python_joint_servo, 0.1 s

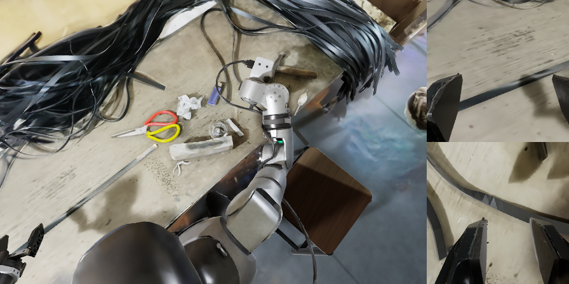R joints -22 -46 -37 14 108 65 -89, 240 -407 47, 23 -40 -89, -86 -51 1, 36. L joints -19 51 32 -24 6 81 -74, 290 276 116, 71 -33 -62, -36 -93 9, 80. Camera 49 -93 711, 22 -18 -96, -63 -77 0
right.servo_j([-0.389, -0.796, -0.641, 0.248, 1.879, 1.127, -1.549])
right.gripper.move(0.036)
left.servo_j([-0.334, 0.893, 0.556, -0.414, 0.096, 1.407, -1.295])
left.gripper.move(0.080)

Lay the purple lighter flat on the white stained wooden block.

right.servo_j([-0.504, -0.754, -0.511, 0.232, 1.852, 1.006, -1.605])
